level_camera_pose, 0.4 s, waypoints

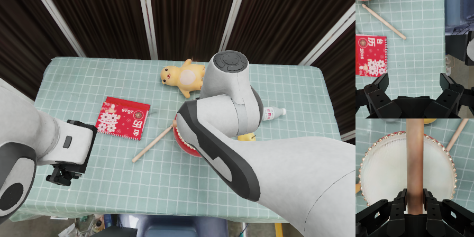R 106 644 244, -1 100 -2, 6 -2 -100, 26. L -246 510 91, -1 100 0, -13 0 -99, 85. Camera 827, 1 93 37, 100 -1 0
R527661311499600498506498400026 L438627273499600500487500401085

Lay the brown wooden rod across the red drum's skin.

R527666315500600501504501400000
